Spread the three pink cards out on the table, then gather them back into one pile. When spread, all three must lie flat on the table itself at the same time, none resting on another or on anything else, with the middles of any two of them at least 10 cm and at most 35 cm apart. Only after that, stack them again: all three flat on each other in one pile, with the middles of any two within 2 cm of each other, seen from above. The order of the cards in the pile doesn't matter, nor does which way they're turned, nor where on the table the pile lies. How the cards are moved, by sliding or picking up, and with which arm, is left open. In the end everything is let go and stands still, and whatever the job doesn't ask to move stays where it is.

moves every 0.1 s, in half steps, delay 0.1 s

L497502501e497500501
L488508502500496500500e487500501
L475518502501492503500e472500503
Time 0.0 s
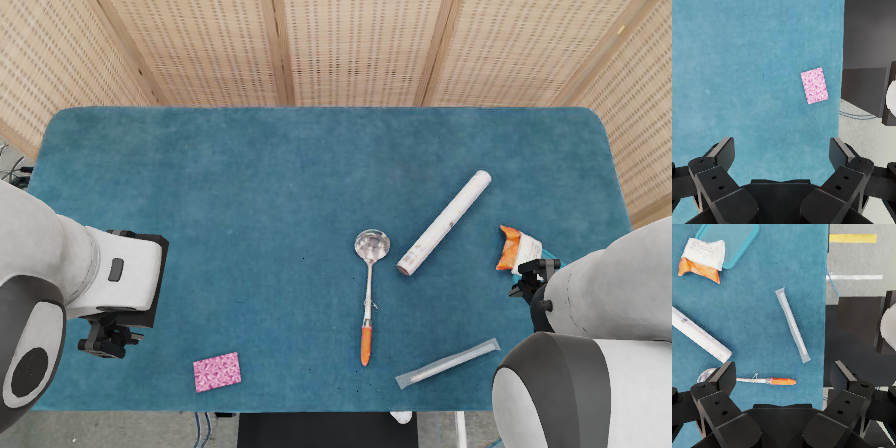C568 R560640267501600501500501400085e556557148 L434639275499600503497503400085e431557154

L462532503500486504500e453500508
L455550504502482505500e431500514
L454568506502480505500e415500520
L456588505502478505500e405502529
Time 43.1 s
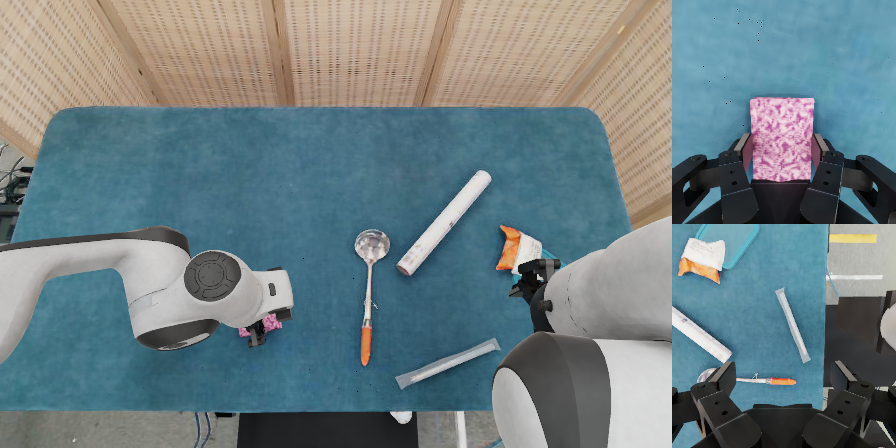C568 R560640267501600501500501400085e556557148 L460714282501600500525500403053e386576232

hold
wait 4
L502502501
L502506501
L502506501501500498518
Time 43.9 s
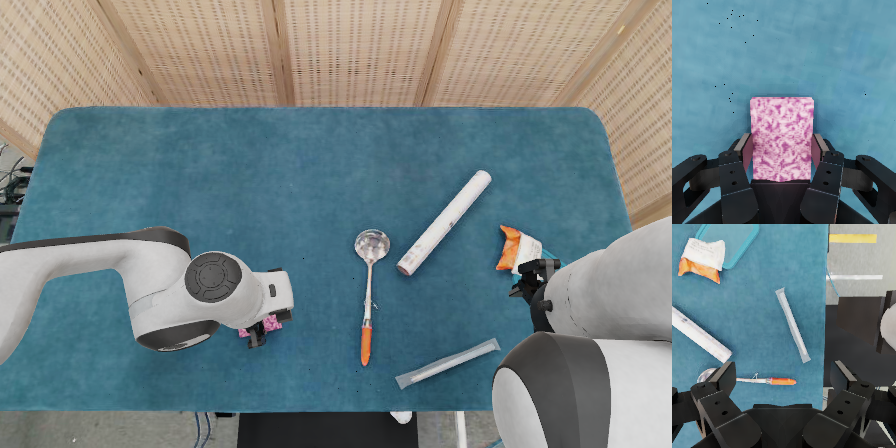C568 R560640267501600501500501400085e556557148 L460714281501600500525500403053e387576231

L502506501501500498518
L502510501500500500518
L502514501500500500509
L502514501
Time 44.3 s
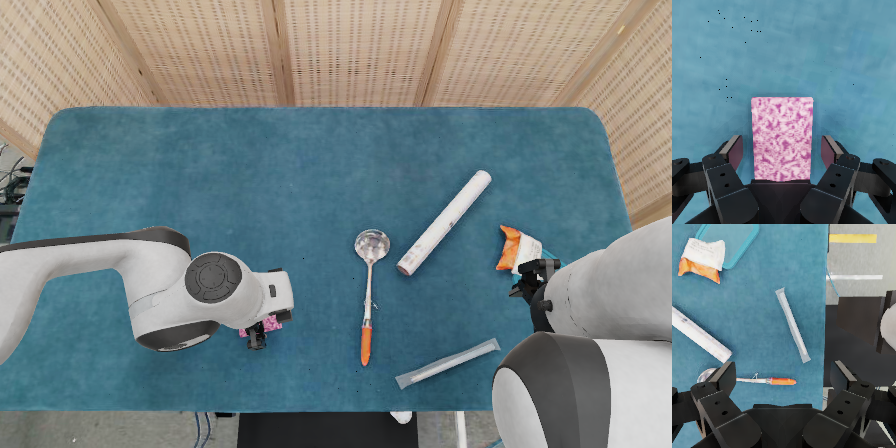C568 R560640267501600501500501400085e556557148 L459714281501600500524500403071e386576231

L503512499
L506510501
L509510499
L508508501
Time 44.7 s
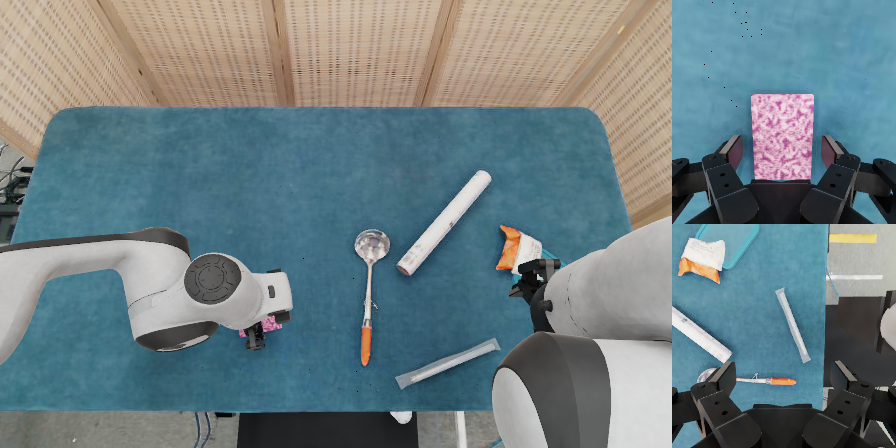C568 R560640267501600501500501400085e556557148 L459715281500600500524500403071e387576232

L507506503
L507504505
L503502508
L502500505
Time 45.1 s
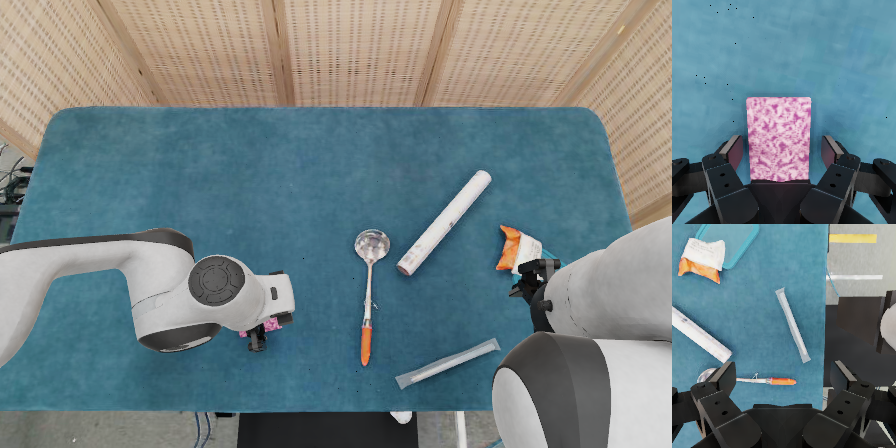C568 R560640267501600501500501400085e556557148 L460716281500600500524500403071e387576233

L503500503
hold
hold
hold
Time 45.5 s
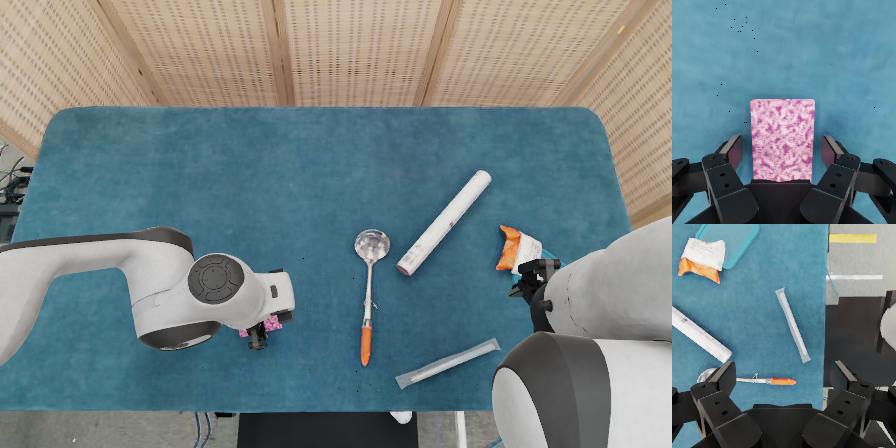C568 R560640267501600501500501400085e556557148 L460716281501600500524500403071e387577233

hold
hold
hold
hold
hold
L497500501
hold
hold
hold
hold
L498502499
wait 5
L500500500500500500473
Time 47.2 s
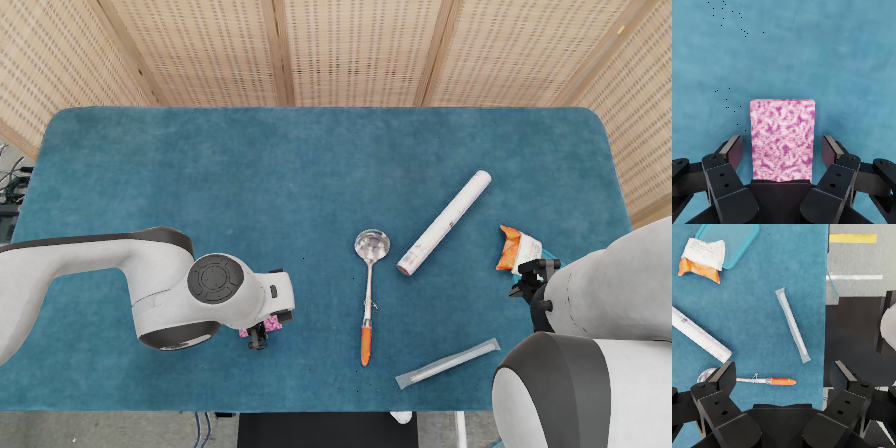C568 R560640267501600501500501400085e556557148 L460716281501600500524500403071e387577233

L500498500500500500473
L500498500500500500477
L501498498500500500486
L501500498500500500491
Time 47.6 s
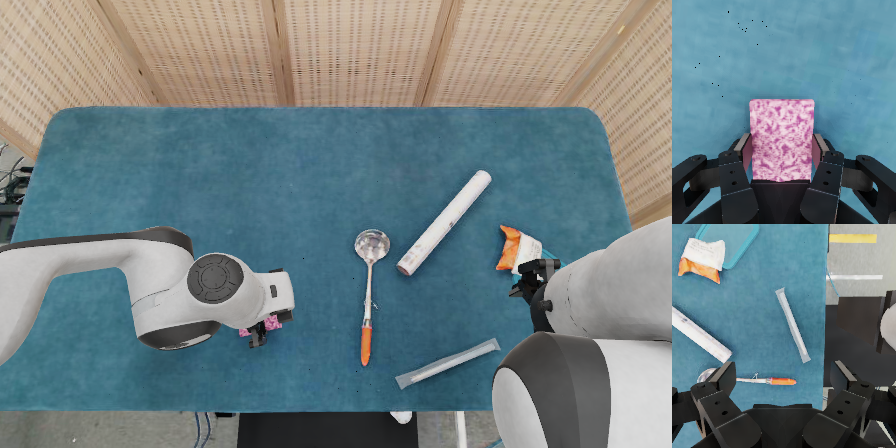C568 R560640267501600501500501400085e556557148 L460716282501600500524500403053e387577233

L501500498500500500491
L501500498500500500491
hold
L501490498
L501480498
L487468499
L470456498
L437460499
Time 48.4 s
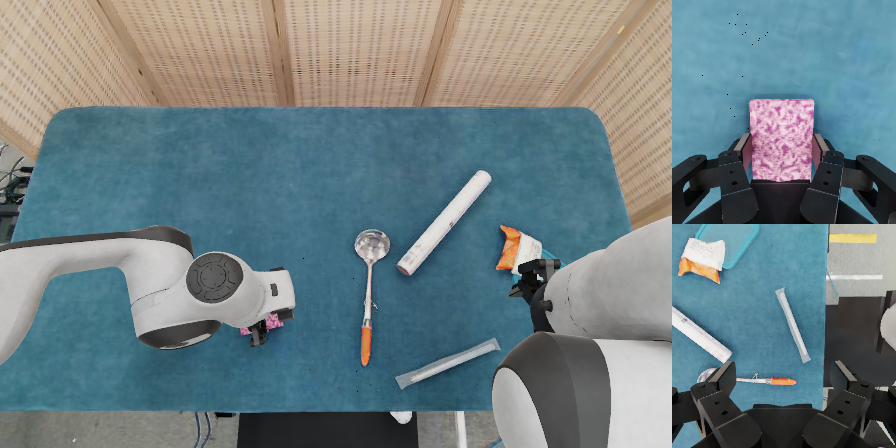C568 R560640267501600501500501400085e556557148 L461713283503600501524501403053e385576230

L409468498
L415480494
L412488492
L414490493
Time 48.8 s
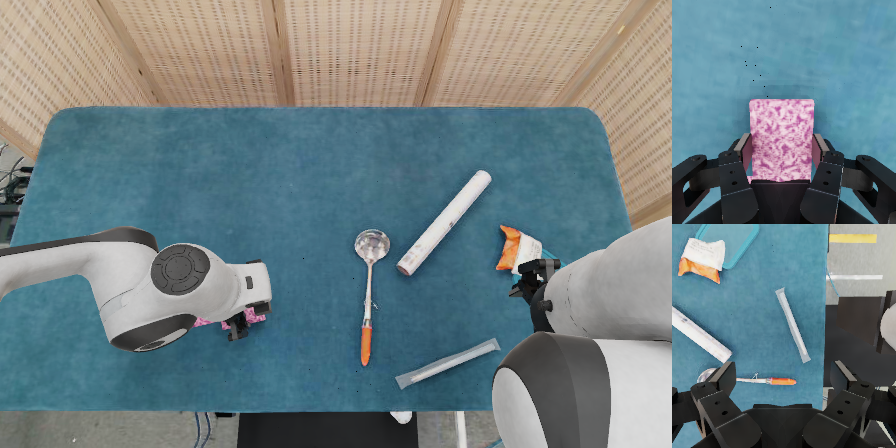C568 R560640267501600501500501400085e556557148 L449710284503600502525501403053e381574222

L422492495
L419494496
L424496494
L433498495
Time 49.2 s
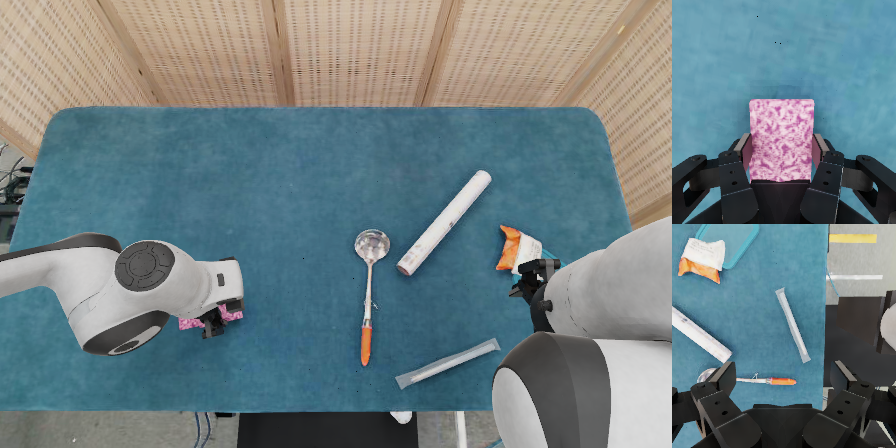C568 R560640267501600501500501400085e556557148 L438710285502600502525501403053e378574216

L449498493
L457502494
L463506495
L465508496
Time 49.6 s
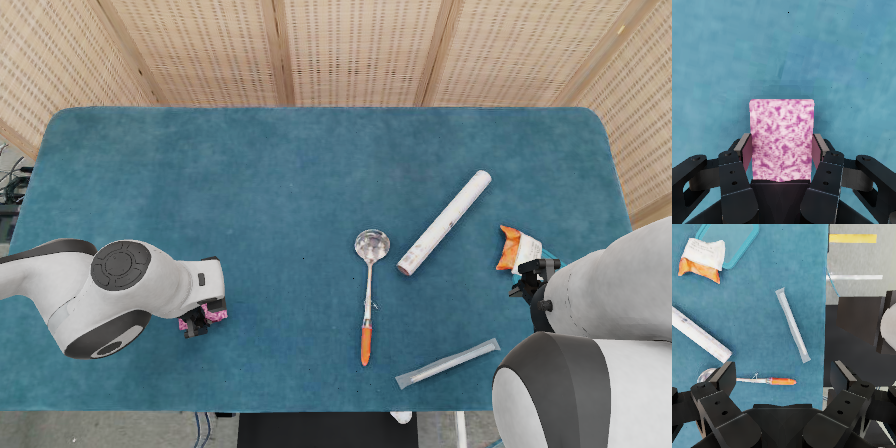C568 R560640267501600501500501400085e556557148 L432710285502600502524501403053e377574212

L470506498
L478504499
L485504500
L488506502
